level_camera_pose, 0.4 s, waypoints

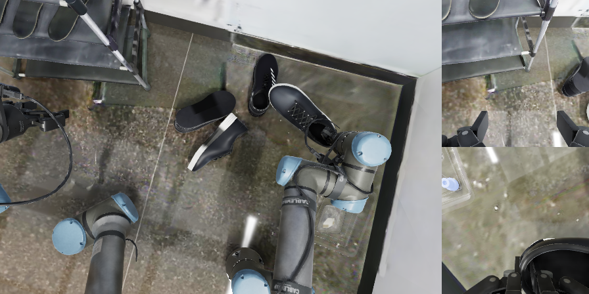R 379 872 103, 11 98 16, -76 -2 65, 15. L -442 657 166, 15 88 44, 96 -3 -27, 88. Camera 1079, 0 100 10, 100 0 0
R595718276511598516424498565015 L389664292515588544596497473088

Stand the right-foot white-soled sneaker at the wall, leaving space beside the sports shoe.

R600718277510599509439498579000
